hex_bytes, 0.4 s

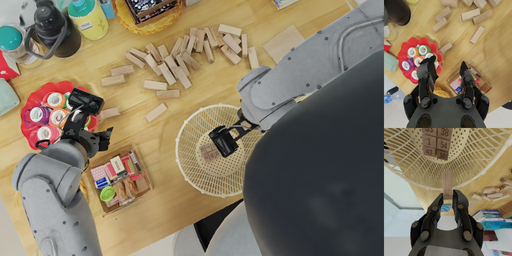R 153 830 184, 7 100 5, -55 -1 83, 21. L -233 810 159, 11 82 57, 93 12 -34, 54. Camera 946, 0 98 19, 100 0 0

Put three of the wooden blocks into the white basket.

8E16EF9CD7E56B887CFFF8B09C49FE63F683A4CA2C
